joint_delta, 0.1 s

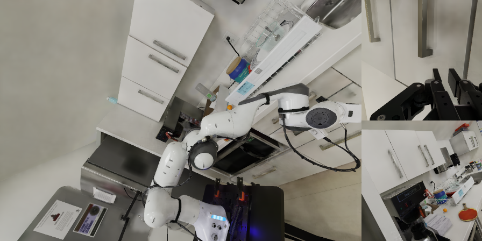R joints -47 81 2 -64 76 142 -39, 592 -461 -197, 67 20 -71, 69 20 70, 18. Camera -12 -769 512, 50 85 -16, 31 -34 -89

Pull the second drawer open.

R503465533403552562421518
